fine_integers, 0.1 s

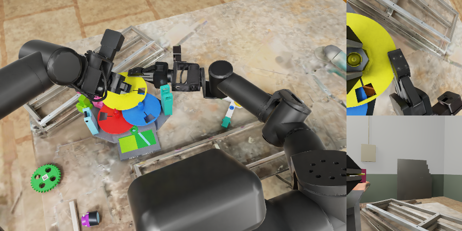R 598 -28 201, 42 91 -2, 0 -2 -100, 3. L 538 22 228, 37 -34 -87, -68 -74 0, 36. Camera 12 44 877, 48 -18 -86, -35 -94 0
59768,-2826,20056,-15646,3363,-3474,340,53824,2225,22784,26695,-10425,7194,3587

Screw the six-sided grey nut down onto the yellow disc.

59772,-2828,20056,-15657,3362,-3459,0,53831,2269,22897,25446,-12441,6854,0
